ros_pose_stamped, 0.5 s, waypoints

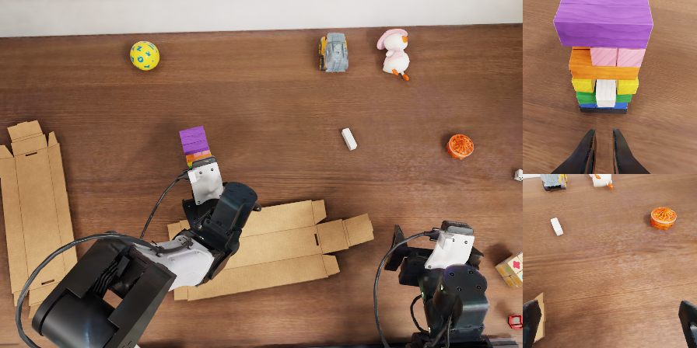R 212 -267 116, 88 -11 -47, -15 -99 -4, 100. L 352 129 49, 81 22 -54, 27 -96 1, 13. Camera 33 30 896, 37 -1 -93, -3 -100 0
right_pose: {position: {x: 0.2124, y: -0.2674, z: 0.1164}, orientation: {x: 0.854, y: -0.075, z: 0.514, w: 0.020}}
right_gripper: {position: 0.0996}
left_pose: {position: {x: 0.3521, y: 0.1287, z: 0.0486}, orientation: {x: -0.869, y: -0.121, z: -0.477, w: 0.060}}
left_gripper: {position: 0.0132}

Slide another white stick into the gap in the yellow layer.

right_pose: {position: {x: 0.2124, y: -0.2674, z: 0.1165}, orientation: {x: 0.854, y: -0.076, z: 0.515, w: 0.020}}
left_pose: {position: {x: 0.3648, y: 0.1313, z: 0.0496}, orientation: {x: -0.870, y: -0.124, z: -0.472, w: 0.065}}
left_gripper: {position: 0.0000}
